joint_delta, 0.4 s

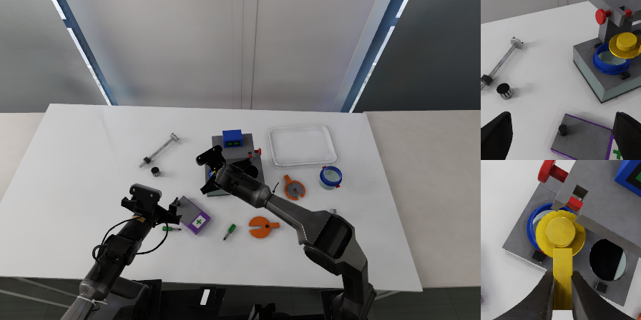R joints 59 114 -102 -25 60 28, 345 67 181, 53 11 -84, 53 -81 23, 14. L joints -15 43 -23 5 17 -5, 248 240 205, 84 -16 -52, -25 -96 -11, 80. Camera -107 9 960, 55 1 -84, 4 -100 1

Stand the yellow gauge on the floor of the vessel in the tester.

R488545451506502488486 L500500500500500500501
